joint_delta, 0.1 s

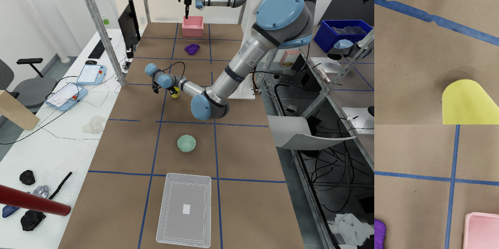R joints 91 -97 98 -81 137 2, 463 -803 230, 10 6 -99, 8 -100 -5, 35. L joints -47 -133 -70 -96 -151 -66, 505 170 90, -44 -25 -86, 33 -94 10, 7. Camera 375 1119 1004, 3 -58 -82, -100 -4 0

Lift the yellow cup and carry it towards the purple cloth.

R500500500500500500501 L491501475535496514493
